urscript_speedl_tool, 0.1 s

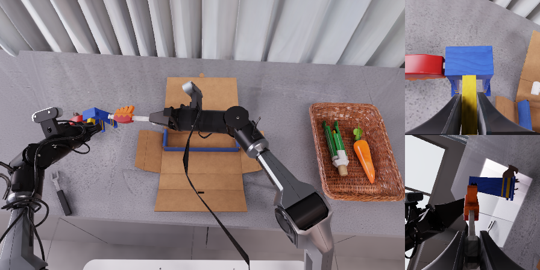R -127 633 408, -96 21 18, 26 91 31, 11. L -317 676 405, 18 63 76, 92 -39 10, 12. Camera 854, 0 87 49, 100 0 0

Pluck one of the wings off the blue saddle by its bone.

speedl(in_tool([0.000, 0.000, 0.000, 0.00, 0.00, 0.00]), a=5) # right
rq_move(255) # right
speedl(in_tool([0.004, 0.026, -0.001, 0.25, 0.02, -0.56]), a=5) # left
rq_move(255) # left
